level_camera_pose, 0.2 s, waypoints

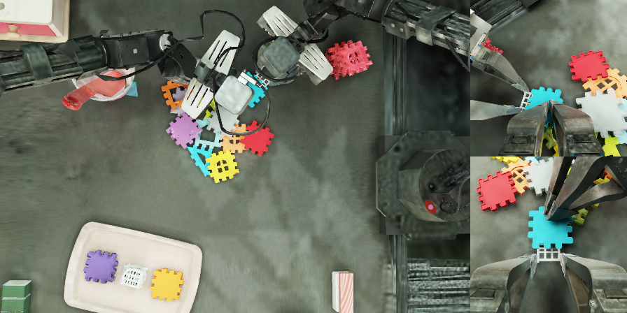R 170 829 190, -40 83 -39, -70 0 71, 27. L 127 818 154, 71 68 -18, -48 28 -83, 0. Camera 840, 13 99 4, 99 -13 0
R542707297460583461430500571027 L532704289571568482452528417000

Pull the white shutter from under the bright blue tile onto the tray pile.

R545707300461583461430500571022 L531706289570569482451528417000
